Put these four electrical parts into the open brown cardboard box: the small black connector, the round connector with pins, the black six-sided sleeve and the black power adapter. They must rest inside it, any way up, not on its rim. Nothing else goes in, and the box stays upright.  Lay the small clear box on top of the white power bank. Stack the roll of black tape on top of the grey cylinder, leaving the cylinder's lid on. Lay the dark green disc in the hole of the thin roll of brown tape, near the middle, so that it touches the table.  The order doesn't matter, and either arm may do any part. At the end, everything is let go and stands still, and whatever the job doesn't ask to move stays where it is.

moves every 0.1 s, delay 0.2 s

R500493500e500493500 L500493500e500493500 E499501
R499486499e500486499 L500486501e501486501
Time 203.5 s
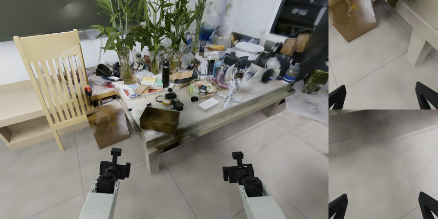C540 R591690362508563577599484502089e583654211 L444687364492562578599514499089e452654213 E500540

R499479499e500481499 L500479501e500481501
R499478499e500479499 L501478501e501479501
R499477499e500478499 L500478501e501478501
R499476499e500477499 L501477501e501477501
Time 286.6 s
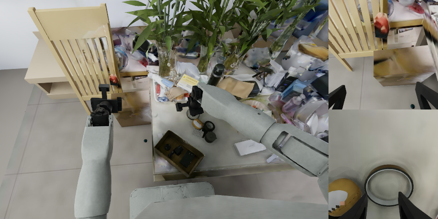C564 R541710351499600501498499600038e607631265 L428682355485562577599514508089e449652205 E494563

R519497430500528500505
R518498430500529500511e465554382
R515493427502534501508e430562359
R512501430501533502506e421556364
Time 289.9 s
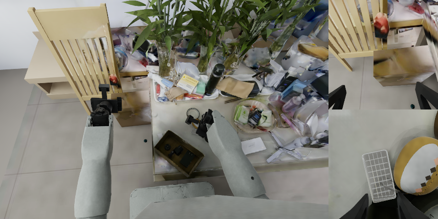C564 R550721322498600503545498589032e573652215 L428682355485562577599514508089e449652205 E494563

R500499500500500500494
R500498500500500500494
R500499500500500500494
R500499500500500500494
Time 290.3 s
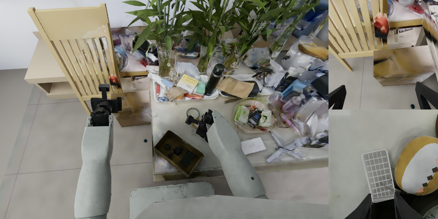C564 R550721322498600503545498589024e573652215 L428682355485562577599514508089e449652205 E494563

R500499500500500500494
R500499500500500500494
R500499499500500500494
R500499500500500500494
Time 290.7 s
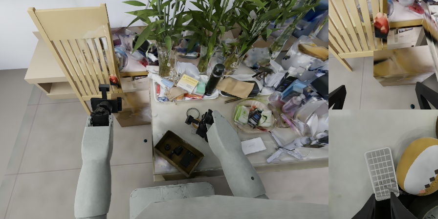C564 R550721322498600503545498589017e573652215 L428682355485562577599514508089e449652205 E494563

R501499500500500500494
R501499500500500500495
R500499500500500500495
R500499500500500500495
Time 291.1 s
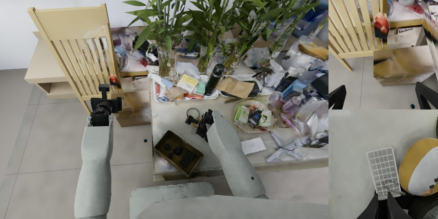C564 R550721322498600503545499589008e573652215 L428682355485562577599514508089e449652205 E494563

R501499500500500499495
hold
hold
hold
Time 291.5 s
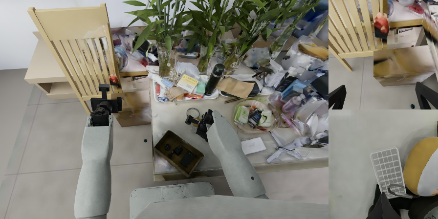C564 R550721322498600503545499589000e573652215 L428682355485562577599514508089e449652205 E494563

R501487500500500500507
R501474499
R500465499
R500462502e493499495
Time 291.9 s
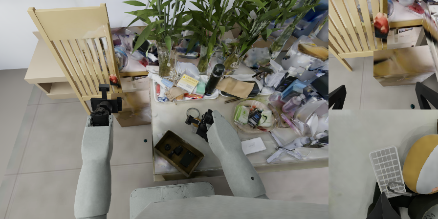C564 R551717321499600502545499589000e573652215 L428682355485562577599514508089e449652205 E494563

R499476501e489499496
R493490500
R491496497
R496496499
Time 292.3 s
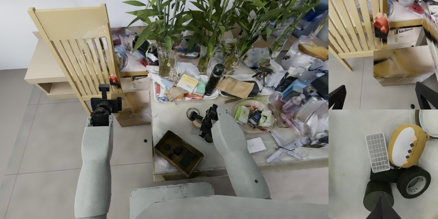C564 R552710322500600503545497589000e574652214 L428682355485562577599514508089e449652205 E494563

R496496499
R497496500
R497496500
R498497499
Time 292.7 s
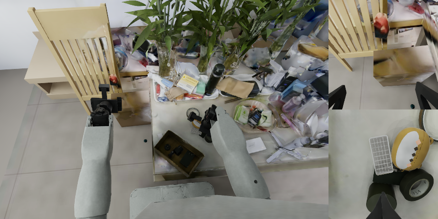C564 R552710322499600503545498589000e573652214 L428682355485562577599514508089e449652205 E494563

R499497500
R499498500
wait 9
R498499501499492500514
R496499501497483499508
R496499503496474498512
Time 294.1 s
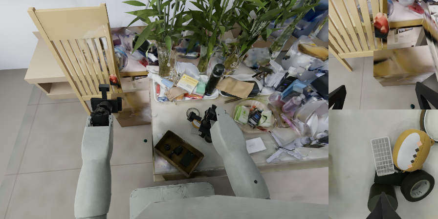C564 R549710320498600501538500592007e575652216 L428682355485562577599514508089e449652205 E494563

R502498508496471497508
R502498509495470497516
R501498509495469497511
R498498508495469498516e527491531
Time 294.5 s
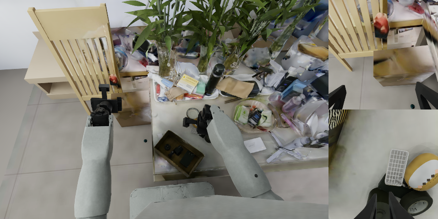C564 R547711321500600494503506600021e581651222 L428682355485562577599514508089e449652205 E494563

R499498508496469498512e528490532
R505498511496469496516
R505498511496469496511
R501498510496469498516
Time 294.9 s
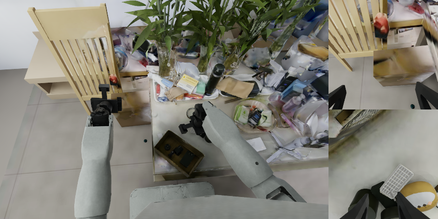C564 R544711322508599487453515587043e590648234 L428682355485562577599514508089e449652205 E494563

R497498507495469498512e518486532
R500499507495470497517e520484534
R506497513496470497512
R508496514497475497513
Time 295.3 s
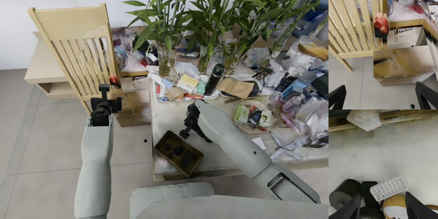C564 R539713320514598484422521559061e594645242 L428682355485562577599514508089e449652205 E494563

R504498509497479498508
R500502504498485499507e513487522
R501505503499490499500e513486522
R509506508501496498500
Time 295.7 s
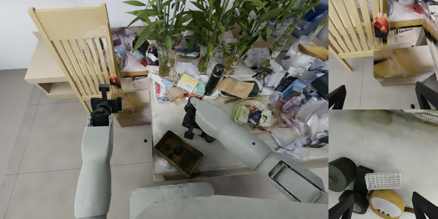C564 R539714322521597485408525529075e598641251 L428682355485562577599514508089e449652205 E494563

R512506511
R506505505
R503501502e504494507
R502498502e504494506
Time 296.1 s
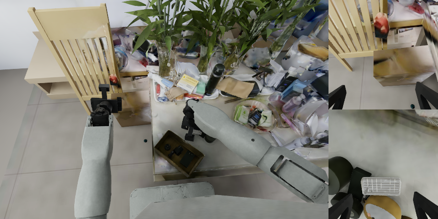C564 R541716324523596486408526528076e600640254 L428682355485562577599514508089e449652205 E494563

R504498503
R504496506
R503497505
R502498502
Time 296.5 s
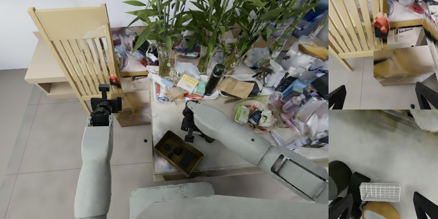C564 R541717323523596486407526527076e601639254 L428682355485562577599514508089e449652205 E494563

R502498501
hold
hold
hold
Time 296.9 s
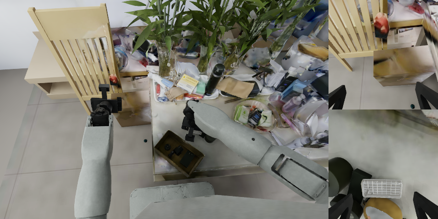C564 R542717324523596486408526528076e601639255 L428682355485562577599514508089e449652205 E494563

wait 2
R503506502500501502500
R506514503501502504500
R508516501
R509514498e505495504
R504512495e504495505
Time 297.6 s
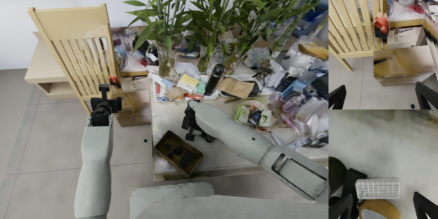C564 R543720326520597488407522530076e602639255 L428682355485562577599514508089e449652205 E494563

R504510496
R502503502500501500495
R501500503500501500495
R502500502500501499492
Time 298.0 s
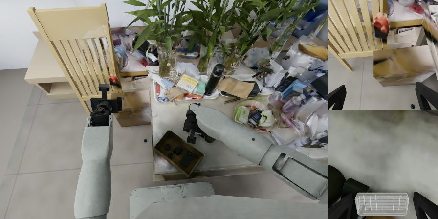C564 R543725324519597486407523529074e603638255 L428682355485562577599514508089e449652205 E494563

R503500501500500499492
R503500501501500499492
R502499500500500500492
R501499499500500500492
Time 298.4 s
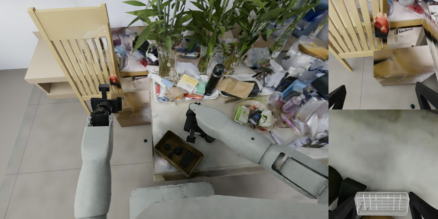C564 R543725325519597487407523529062e602638256 L428682355485562577599514508089e449652205 E494563

R501499499500500500492
R500499499500500500495
R500499500500500500506
R497489498
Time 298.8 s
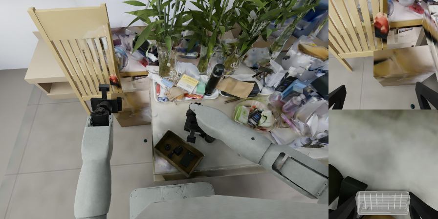C564 R544725325519597487407523529061e603638256 L428682355485562577599514508089e449652205 E494563

R494479495
R492471498
R491468502e510489511
R494480502e508490511
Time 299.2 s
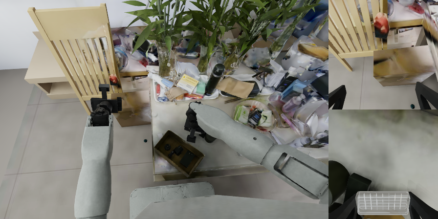C564 R543719324520597487407523530061e604637256 L428682355485562577599514508089e449652205 E494563

R500489506
R500495505
R500498501
R499498500
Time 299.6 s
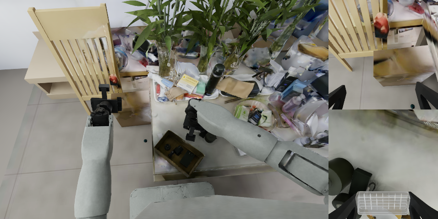C564 R541714324519597486407523529061e607635258 L428682355485562577599514508089e449652205 E494563

R499498500
R499498500
hold
R499498500
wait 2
R505486498
R510473497
R534478491501495503500
R556491485501491505500e564467488
R573503475500489505500e575459480
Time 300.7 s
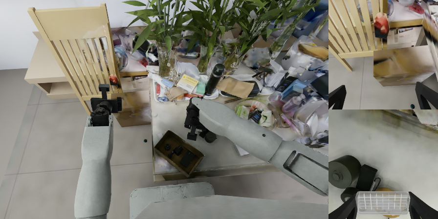C564 R544707324518598489406520528061e613632257 L428682355485562577599514508089e449652205 E494563

R583506472500488505500e577454474
R587504471501487506500e576449469
R592505468500486507500e575443466
R598506464500485507500e574437464
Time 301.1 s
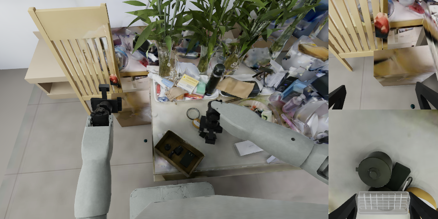C564 R563708319513599492403514518061e631623251 L428682355485562577599514508089e449652205 E494563

R603506462500484507500e571431464
R604505461500484507500e566427466
R605504460499484507500e561425468
R595506462499485506500e549433473
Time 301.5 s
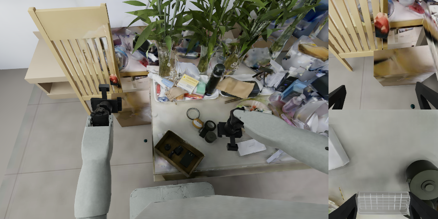C564 R587711311506600496400506505061e649607242 L428682355485562577599514508089e449652205 E494563

R585507466498487505500e539442479
R563512473498491502500e523463487
R541516483498496499500e509484494
R515514494
